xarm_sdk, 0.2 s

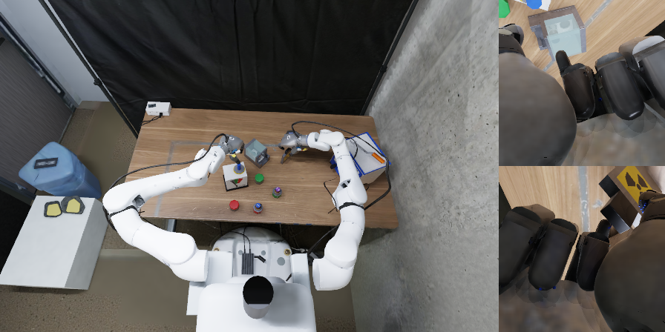R 665 -159 104, 19 -16 -97, -67 -74 -1, 40, tips -60 -140 229, -56 -189 228, -27 -140 130, -8 -146 122, 9 -152 116. L 531 98 251, -1 0 -100, 100 -8 -1, 41, tips -63 146 219, -63 198 219, -28 152 127, -8 157 118, 9 162 111. Camera -86 39 1314, 47 1 -88, 3 -100 1
right.set_servo_cartesian([665.2, -158.9, 103.5, -179.6, -14.6, -42.1])
right.set_gripper_position(352)
right.move_thumb(-60.3, -140.3, 228.6)
right.move_index(-56.4, -189.3, 227.7)
right.move_middle(-27.3, -139.8, 130.4)
right.move_ring(-7.8, -146.3, 121.7)
right.move_little(8.9, -151.5, 115.9)
left.set_servo_cartesian([531.1, 97.7, 251.3, -179.4, -0.1, 85.3])
left.set_gripper_position(366)
left.move_thumb(-62.9, 146.0, 219.0)
left.move_index(-63.1, 198.3, 219.2)
left.move_middle(-27.8, 151.7, 126.7)
left.move_ring(-8.4, 157.4, 117.7)
left.move_little(9.2, 162.1, 111.3)

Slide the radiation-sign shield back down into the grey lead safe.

right.set_servo_cartesian([665.4, -158.0, 102.5, -179.7, -14.7, -42.1])
right.set_gripper_position(341)
right.move_thumb(-60.2, -140.6, 228.6)
right.move_index(-56.2, -188.7, 227.6)
left.set_servo_cartesian([531.1, 97.4, 251.1, -179.5, -0.1, 85.3])
left.set_gripper_position(387)
left.move_thumb(-62.8, 146.2, 219.0)
left.move_index(-62.9, 197.8, 219.2)
